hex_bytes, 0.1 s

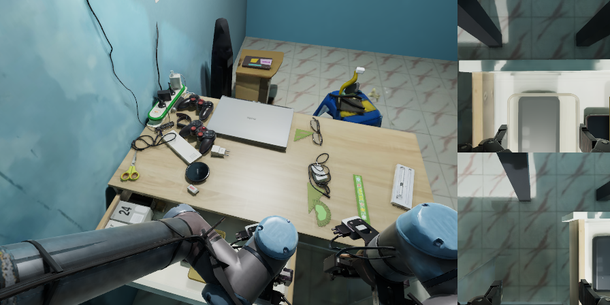R 287 633 130, 0 100 0, -97 0 26, 88. L 89 747 161, 0 100 0, -96 0 26, 81. Camera 762, 0 78 63, 100 -1 0

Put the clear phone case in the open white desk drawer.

8008008008008008000007FA80284C800800800445
